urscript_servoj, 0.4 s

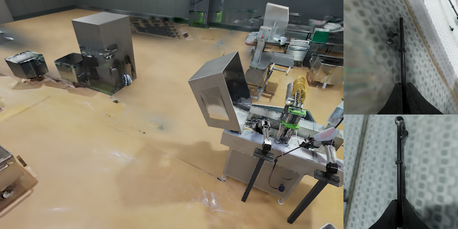R joints 16 157 90 18 -18 20, 531 -102 20, 52 47 -72, 17 -88 -45, 5. L joints 15 172 119 -32 58 31, 516 298 14, 27 -80 -53, -44 -60 67, 5. Camera -1798 515 1912, 68 38 -62, 49 -87 0
servoj([0.2734, 2.7404, 1.5678, 0.3136, -0.3142, 0.3564]) # right
rq_move(242) # right
servoj([0.2657, 2.9968, 2.0826, -0.5556, 1.0073, 0.5362]) # left
rq_move(242) # left

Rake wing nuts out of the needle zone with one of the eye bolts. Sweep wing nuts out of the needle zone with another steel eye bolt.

servoj([0.1973, 2.6403, 1.4255, 0.4146, -0.3728, 0.2823]) # right
rq_move(255) # right
servoj([0.2852, 2.8935, 1.9676, -0.4363, 1.0319, 0.5315]) # left
rq_move(255) # left
